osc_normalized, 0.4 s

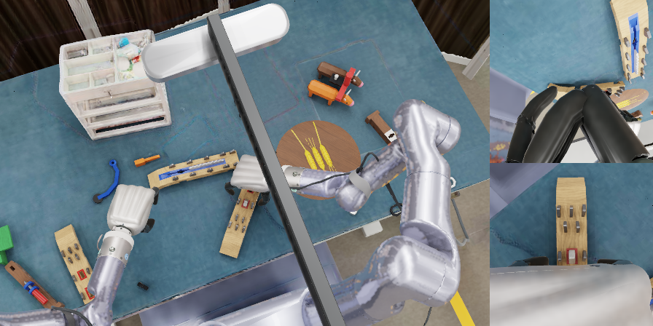R 318 -73 54, -33 27 -90, 64 77 0, 62, tips -17 89 125, -32 136 145, -31 74 86, -43 74 67, -58 71 57. L 337 143 135, -10 -47 -88, 86 -49 16, 31, tips 21 95 119, 44 117 142, 34 77 77, 47 83 63, 62 81 51. Camera -24 59 1262, 33 -12 -94, -35 -94 0

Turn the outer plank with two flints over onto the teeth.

[-0.024, 0.020, -0.074, 0.014, -0.001, 0.013, -0.44, 0.000, 0.000, 0.000, 0.000, 0.000, 0.000, 0.000, 0.000, 0.000, 0.000, 0.000, 0.000, 0.000, 0.000, 0.000, 0.002, -0.008, 0.002, -0.003, -0.001, 0.001, 0.21, 0.000, 0.000, 0.000, 0.000, 0.000, 0.000, 0.000, 0.000, 0.000, 0.000, 0.000, 0.000, 0.000, 0.000, 0.000]
